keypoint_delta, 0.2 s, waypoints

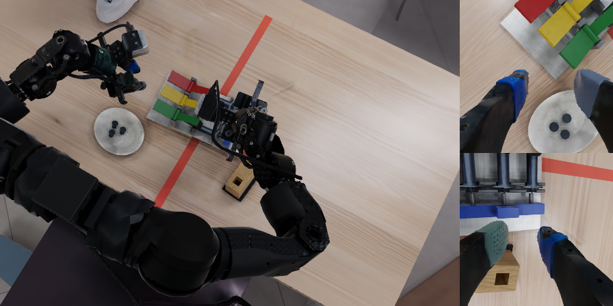R 14 1238 421, -17 87 46, 38 -37 85, 25. L -187 1233 498, 53 84 8, 35 -14 -93, 33. Camera 1370, 0 96 26, 100 0 0

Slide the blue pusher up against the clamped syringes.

R507501499508504494512500502 L500501500503498495500500503
